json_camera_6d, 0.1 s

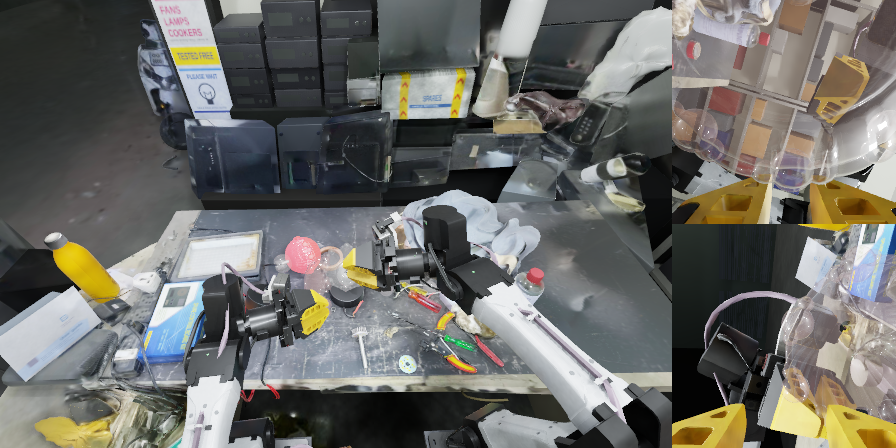R 29 85 598, -97 11 20, 23 58 78, 35. L -27 159 596, 95 -17 28, -1 -87 -49, 16. Camera 842, -3 -70 -71
{"right": {"position": [0.029, 0.085, 0.598], "rotation": [0.036, -0.805, 0.592, 0.227, 0.584, 0.779], "gripper": 0.035}, "left": {"position": [-0.027, 0.159, 0.596], "rotation": [-0.326, -0.462, 0.825, -0.012, -0.870, -0.493], "gripper": 0.016}}

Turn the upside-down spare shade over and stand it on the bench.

{"right": {"position": [0.008, 0.092, 0.607], "rotation": [0.035, -0.779, 0.626, 0.221, 0.617, 0.755], "gripper": 0.035}, "left": {"position": [-0.022, 0.167, 0.592], "rotation": [-0.292, -0.474, 0.831, -0.011, -0.867, -0.499], "gripper": 0.000}}
